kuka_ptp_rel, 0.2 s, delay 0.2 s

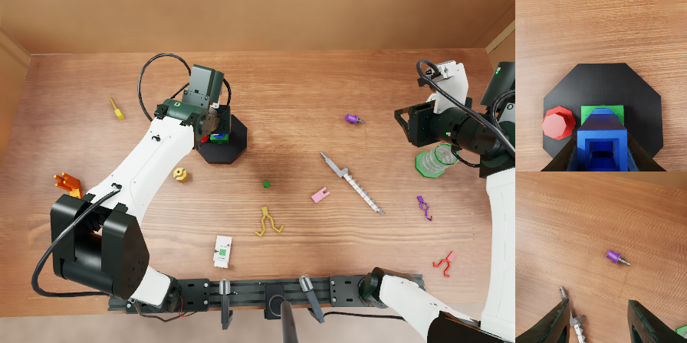R joints -14 76 80 -54 -22 -23, 347 -276 292, 67 21 -72, 28 -96 -3, 37. L joints -19 102 77 -36 -7 -14, 424 134 142, 50 -3 -86, -4 -100 1, 26. Camera 61 25 785, 32 0 -95, -2 -100 -1

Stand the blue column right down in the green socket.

R: PTP_REL {A1 0.00, A2 -0.12, A3 -0.27, A4 0.43, A5 -0.06, A6 0.03}
R: GRIP(36.5)
L: PTP_REL {A1 -0.01, A2 0.17, A3 0.06, A4 -0.08, A5 -0.03, A6 0.01}
L: GRIP(41.1)
